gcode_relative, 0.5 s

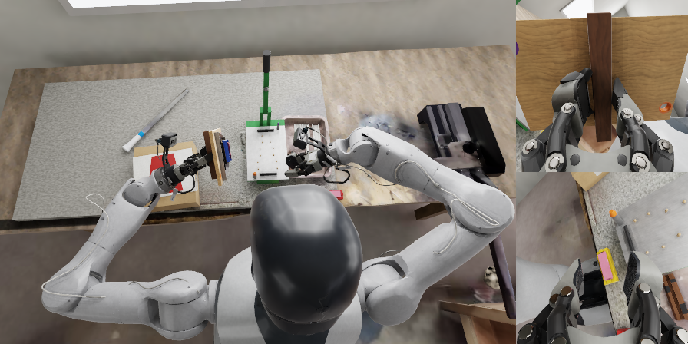R 375 -54 150, -5 86 -51, 85 -23 -47, 49. L 394 183 249, 32 -90 28, -54 7 84, 22. Camera 57 57 1015, 34 -1 -94, -6 -100 -1

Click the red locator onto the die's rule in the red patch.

T1 G91 G1 X-43.7 Y-116.6 Z-62.9 A-28.6 B-10.5 C18.1 S50.5
T2 G91 G1 X0.3 Y0.3 Z0.1 A0.0 B0.0 C0.0 S7.7
